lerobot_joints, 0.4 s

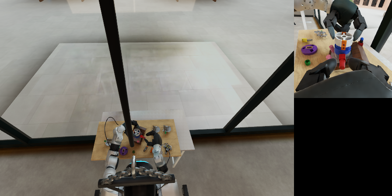R joints -15 -6 15 -25 -15 63 -9, 337 -45 161, 43 87 -25, 90 -42 12, 23, tips -26 63 125, -26 93 122, -58 39 54. L joints -51 16 -11 28 19 24 -42, 371 24 183, -36 -78 -51, 91 -41 -2, 49, tips 16 49 128, 16 104 126, 46 35 50. Camera -75 -17 1056, 66 -4 -75, -5 -100 1
{"right_j1.pos": -15.1, "right_j2.pos": -5.7, "right_j3.pos": 15.3, "right_j4.pos": -25.1, "right_j5.pos": -15.2, "right_j6.pos": 63.4, "right_j7.pos": -8.7, "right_grip.pos": 24, "right_thumb_x.pos": -26.1, "right_thumb_y.pos": 63.2, "right_thumb_z.pos": 124.6, "right_index_x.pos": -25.7, "right_index_y.pos": 93.4, "right_index_z.pos": 122.3, "right_middle_x.pos": -57.7, "right_middle_y.pos": 38.8, "right_middle_z.pos": 53.5, "left_j1.pos": -51.1, "left_j2.pos": 15.5, "left_j3.pos": -10.5, "left_j4.pos": 28.0, "left_j5.pos": 19.2, "left_j6.pos": 23.6, "left_j7.pos": -41.6, "left_grip.pos": 52, "left_thumb_x.pos": 15.8, "left_thumb_y.pos": 49.1, "left_thumb_z.pos": 127.5, "left_index_x.pos": 16.3, "left_index_y.pos": 104.0, "left_index_z.pos": 126.3, "left_middle_x.pos": 46.4, "left_middle_y.pos": 35.0, "left_middle_z.pos": 50.3}

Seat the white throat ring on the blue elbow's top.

{"right_j1.pos": -15.1, "right_j2.pos": -5.7, "right_j3.pos": 15.3, "right_j4.pos": -25.1, "right_j5.pos": -15.2, "right_j6.pos": 63.4, "right_j7.pos": -8.7, "right_grip.pos": 30, "right_thumb_x.pos": -25.9, "right_thumb_y.pos": 64.0, "right_thumb_z.pos": 124.5, "right_index_x.pos": -25.5, "right_index_y.pos": 92.8, "right_index_z.pos": 122.2, "right_middle_x.pos": -57.7, "right_middle_y.pos": 38.8, "right_middle_z.pos": 53.5, "left_j1.pos": -50.0, "left_j2.pos": 15.1, "left_j3.pos": -10.6, "left_j4.pos": 29.9, "left_j5.pos": 19.1, "left_j6.pos": 21.3, "left_j7.pos": -40.5, "left_grip.pos": 1, "left_thumb_x.pos": 15.8, "left_thumb_y.pos": 49.0, "left_thumb_z.pos": 127.5, "left_index_x.pos": 16.4, "left_index_y.pos": 104.2, "left_index_z.pos": 126.3, "left_middle_x.pos": 46.4, "left_middle_y.pos": 35.0, "left_middle_z.pos": 50.3}
